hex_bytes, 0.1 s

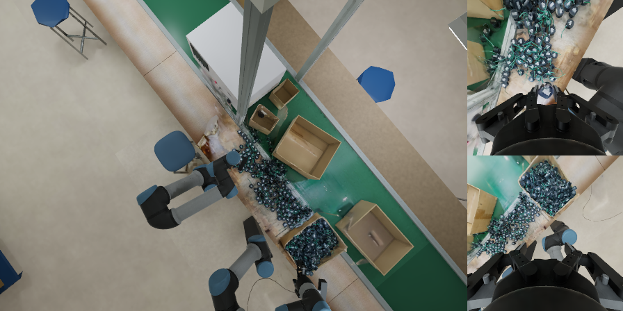R 312 960 -528, 1 100 -1, -12 -1 -99, 85. L -1 1273 41, 0 100 0, -49 0 -87, 33. Camera 1510, 0 100 5, 100 0 0

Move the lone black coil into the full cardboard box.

76381F7208008008000038F384375D7FE7FE82DFFF
